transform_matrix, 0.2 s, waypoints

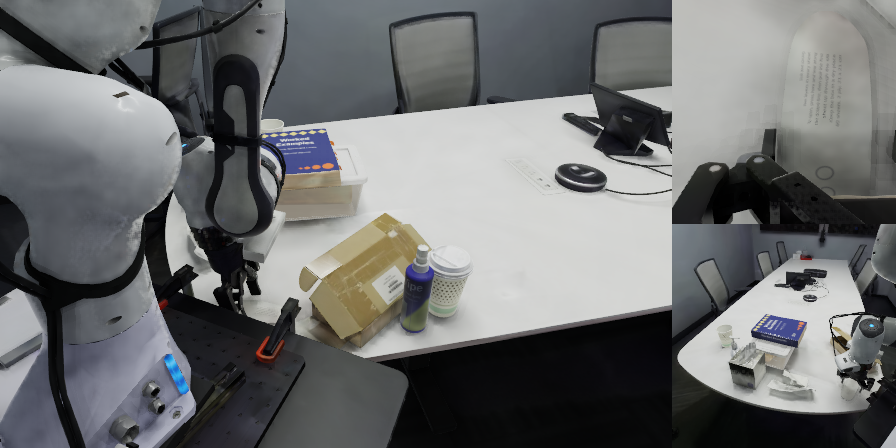R 314 49 18, 4 -22 -97, -98 -22 1, 75. Camera -231 -366 674, 76 32 -57, 39 -92 0
matrix: 0.217 -0.975 0.041 0.314 -0.950 -0.221 -0.222 0.049 0.225 0.009 -0.974 0.018; gripper: 0.075

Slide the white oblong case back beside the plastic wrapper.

matrix: 0.214 -0.976 0.048 0.317 -0.949 -0.219 -0.225 0.049 0.230 0.002 -0.973 0.012
